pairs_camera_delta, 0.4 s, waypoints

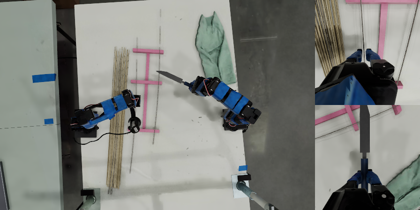R 147 -83 706, -22 -9 97, 43 -90 1, 15. L -92 -13 760, 3 4 100, 100 6 -3, 14. Camera 809, 1 -6 -100

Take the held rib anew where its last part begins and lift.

R: position x=+0 y=+0 z=+0 rotation rx=+0.0 ry=+0.0 rz=+0.0 grip=-15 | L: position x=-1 y=-45 z=+7 rotation rx=+0.3 ry=+0.1 rz=-1.1 grip=+1
